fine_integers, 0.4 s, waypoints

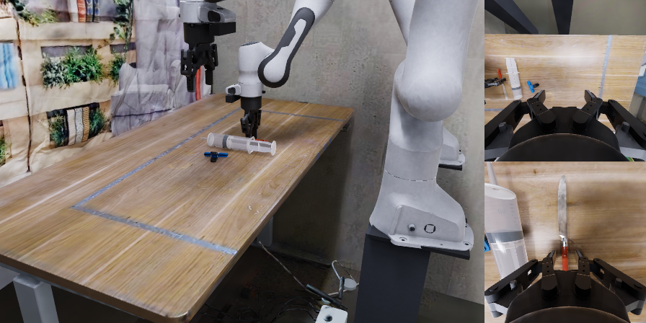R 550 -140 20, -2 -1 -100, -1 -100 1, 42. L 523 262 289, 1 0 -100, 1 100 0, 85. Camera -5 1186 522, 38 -84 -39, -91 -41 0
55005,-13954,1955,31346,-188,-261,4191,52280,26219,28886,82,31365,47,8499

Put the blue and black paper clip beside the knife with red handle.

55105,-13643,6686,31317,-1782,-198,4558,52278,26213,28899,82,31364,50,8500
